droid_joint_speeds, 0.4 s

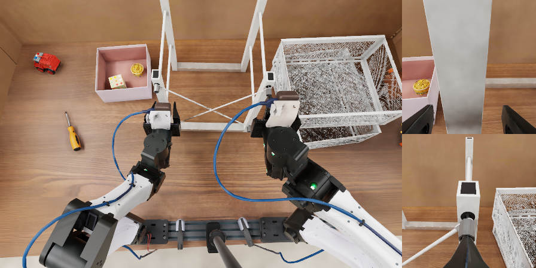R joints 43 55 51 -13 44 12, 301 -130 335, 98 -4 -21, -4 -100 1, 0. L joints -26 77 20 50 -23 -2, 362 146 191, 99 -5 -12, -5 -100 0, 56. Camera 19 47 893, 33 -1 -94, -2 -100 0

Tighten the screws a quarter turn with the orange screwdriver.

[0.13, -0.09, -0.03, -0.09, 0.13, 0.04, 1.00, 0.00, 0.00, 0.00, 0.00, 0.00, 0.00, 0.66]
